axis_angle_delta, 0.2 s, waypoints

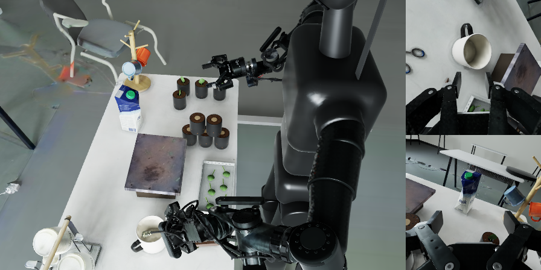R 358 -311 236, 95 20 -24, 26 -93 26, 89. L 383 314 170, 50 -29 -81, 47 -70 54, 41. Camera 240 753 1057, 8 -67 -73, -99 -12 0

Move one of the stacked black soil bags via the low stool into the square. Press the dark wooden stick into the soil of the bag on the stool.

right position: -4.5 4.3 -2.8; rotation: 0.64 0.76 -0.10 8.2
left position: -4.4 -2.0 -2.8; rotation: 0.60 0.55 -0.59 20.3; gripper: 4.0
